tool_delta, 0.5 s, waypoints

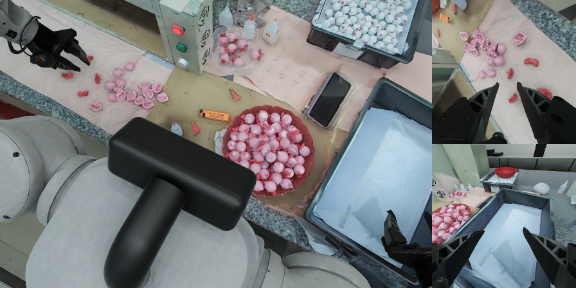R 413 691 18, 7 58 81, 99 4 -11, 82. L -375 807 433, 43 90 -5, -86 40 -33, 40. Camera 875, 0 97 25, 100 0 0

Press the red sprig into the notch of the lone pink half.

L510512520489509529501
